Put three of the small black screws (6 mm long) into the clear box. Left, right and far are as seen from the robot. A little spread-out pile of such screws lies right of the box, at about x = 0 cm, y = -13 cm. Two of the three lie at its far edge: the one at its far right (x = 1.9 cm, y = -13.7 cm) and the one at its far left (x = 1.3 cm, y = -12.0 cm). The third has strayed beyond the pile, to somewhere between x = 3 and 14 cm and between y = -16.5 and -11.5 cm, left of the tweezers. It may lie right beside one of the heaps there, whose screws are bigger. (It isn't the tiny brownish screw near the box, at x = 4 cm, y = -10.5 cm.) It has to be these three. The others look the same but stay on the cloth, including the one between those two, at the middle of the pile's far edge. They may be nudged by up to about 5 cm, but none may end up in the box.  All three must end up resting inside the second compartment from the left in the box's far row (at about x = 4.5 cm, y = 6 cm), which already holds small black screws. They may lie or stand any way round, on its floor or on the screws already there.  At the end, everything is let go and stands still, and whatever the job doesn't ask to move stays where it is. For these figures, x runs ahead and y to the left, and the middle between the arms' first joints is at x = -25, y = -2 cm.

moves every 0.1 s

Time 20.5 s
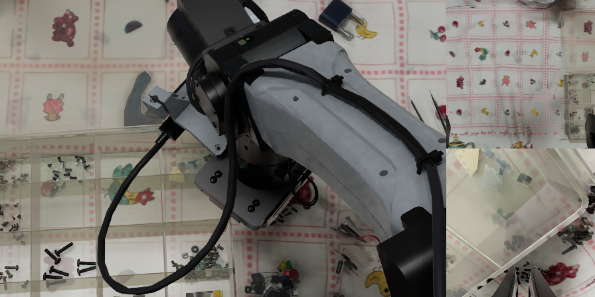C570 R506703313502600499562500578012 L412634311496590544600502506098

hold
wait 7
R501503501
R501506502
R502509501
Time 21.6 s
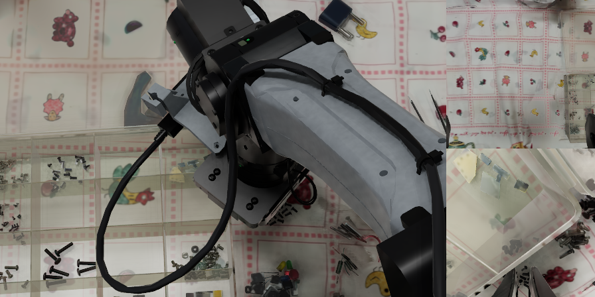C570 R506703314501600501563499578012 L412634311496590544600502506098

R504510498
R504511497
R503513497
R503514497
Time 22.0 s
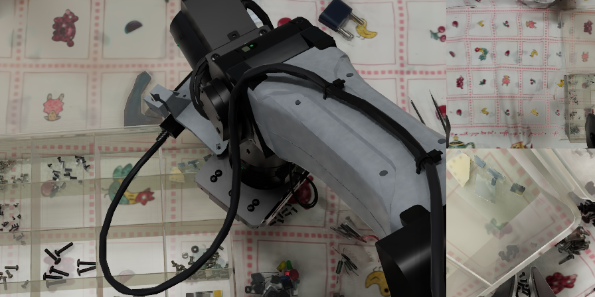C570 R506705315500600502563499578012 L412634311496590544600502506098

R503513496497500499500
R504512496496500499500
R503511496496499499500
R503511496496499499500
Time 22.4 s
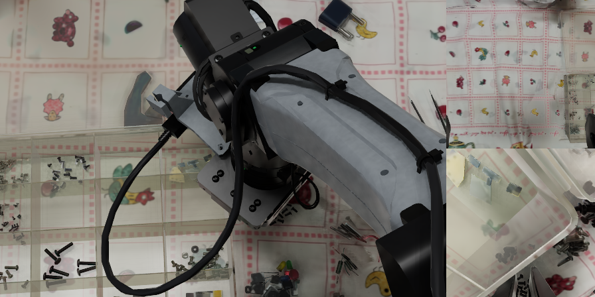C570 R506705315500600502563498577012 L412634311496590544600502506098

R502511496497499499500
R502511495496499499500
R502508495497499499500
R501505497
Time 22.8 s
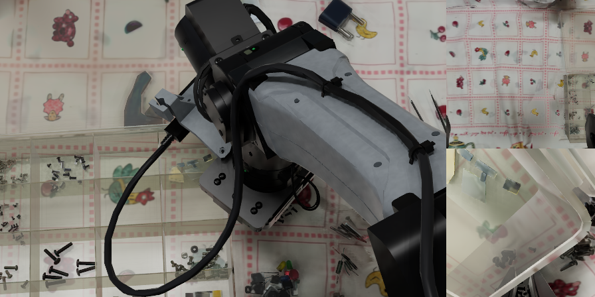C570 R507707314501600501563499577012 L412634311496590544600502506098

R500503497
R500503497
R500503497499500500493
R500503497499500500493
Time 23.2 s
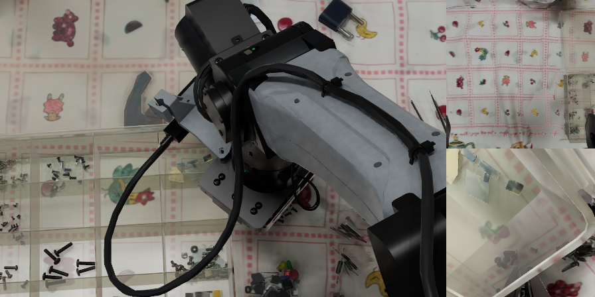C570 R507707314500600500563500578005 L412634311496590544600502506098

R501503498
R501503498
R501503498
R501503498
R501497500501500500500
R500492501503500501500
R498482504506500502500
R497473507509500504500
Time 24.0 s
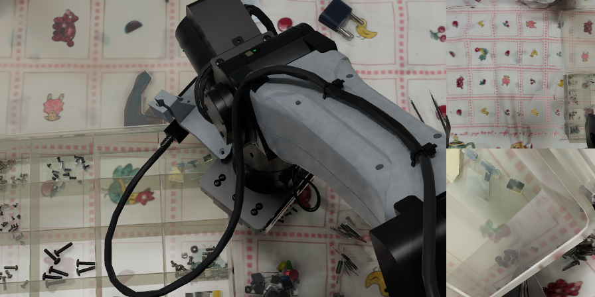C570 R507706314500600501563499578003 L412634311496590544600502506098

R497456507504500501500
R498444504496500498500
R495454511
R491472517505500502500
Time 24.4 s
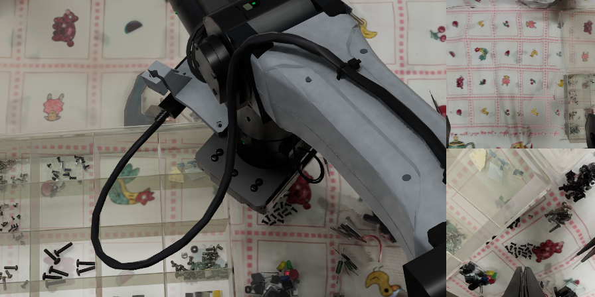C570 R507694314502600498563501578003 L412634311496590544600502506098

R496489508503500501500
R498492505
R497492505
R497492506
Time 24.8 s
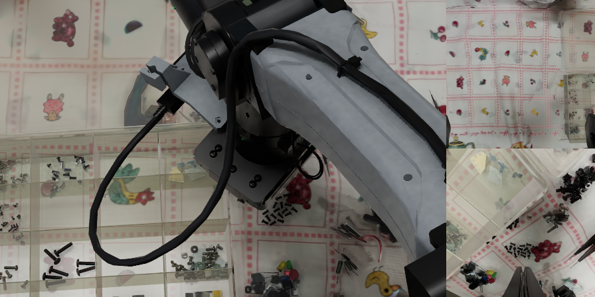C570 R506693315501600498563501578003 L412634311496590544600502506098

R497493505
R498495503
R499498501
hold
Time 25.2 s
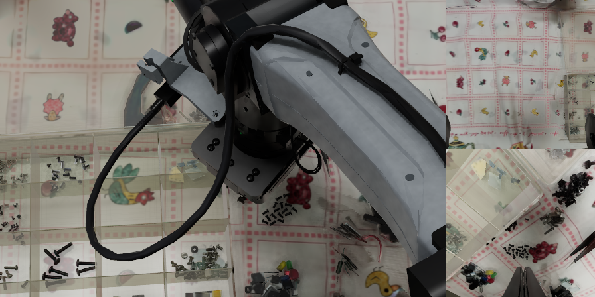C570 R506692316501600499563500578003 L412634311496590544600502506098

hold
R486492502501493500500
R473486503500486500500
R473488504501486501500
R469495503500484501500
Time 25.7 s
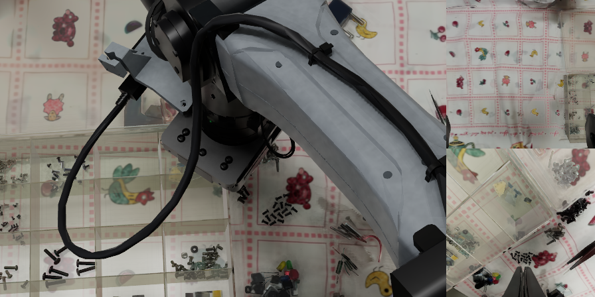C570 R499687317500600501555499584003 L412634311496590544600502506098

R466499502499482500500
R469501502499484500500
R467502501499483500500
R465502502499482500500
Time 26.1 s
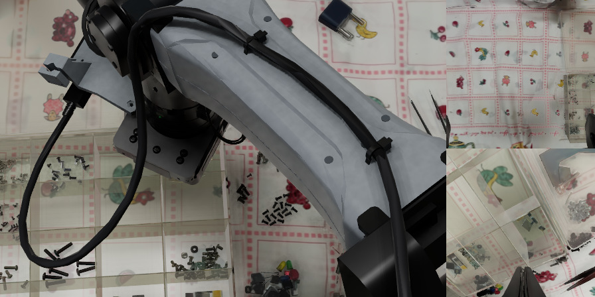C570 R488687318500600500540499592003 L412634311496590544600502506098

R469503502500484500500
R468504500499483500500
R465503501499481499500
R469503502500484500500
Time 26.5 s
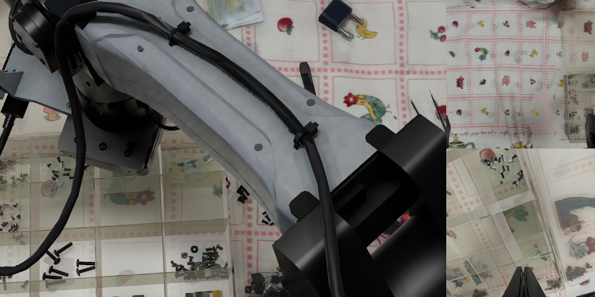C570 R477687319500600501524499597003 L412634311496590544600502506098

R467504501500482500500
R465503501499481500500
R469504502499484500500
R473516499499482500500
